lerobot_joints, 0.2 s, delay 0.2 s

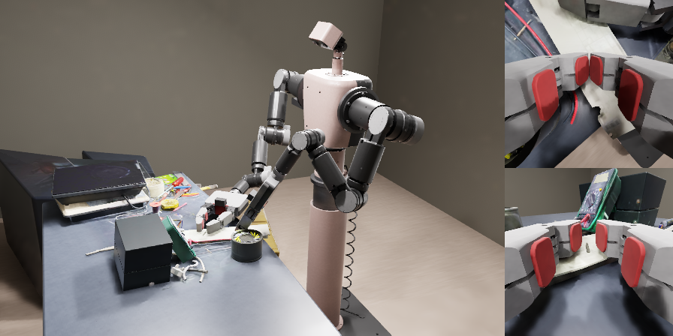R joints -72 115 -160 21 36 39 161, 573 135 42, 66 75 -5, 75 -66 -3, 25. L joints -109 -89 140 -127 -10 108 -18, 454 181 31, 38 -34 -86, -67 -74 0, 13. Camera 956 1674 845, -32 -88 -34, -94 35 0
{"right_j1.pos": -72.1, "right_j2.pos": 114.6, "right_j3.pos": -160.1, "right_j4.pos": 20.7, "right_j5.pos": 36.2, "right_j6.pos": 39.4, "right_j7.pos": 161.5, "right_grip.pos": 23, "left_j1.pos": -108.7, "left_j2.pos": -89.1, "left_j3.pos": 139.6, "left_j4.pos": -127.0, "left_j5.pos": -10.0, "left_j6.pos": 107.7, "left_j7.pos": -18.0, "left_grip.pos": 12}

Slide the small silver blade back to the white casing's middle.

{"right_j1.pos": -70.9, "right_j2.pos": 118.9, "right_j3.pos": -156.9, "right_j4.pos": 11.4, "right_j5.pos": 30.4, "right_j6.pos": 42.8, "right_j7.pos": 165.6, "right_grip.pos": 27, "left_j1.pos": -108.7, "left_j2.pos": -89.1, "left_j3.pos": 139.6, "left_j4.pos": -127.0, "left_j5.pos": -10.0, "left_j6.pos": 107.7, "left_j7.pos": -18.0, "left_grip.pos": 12}
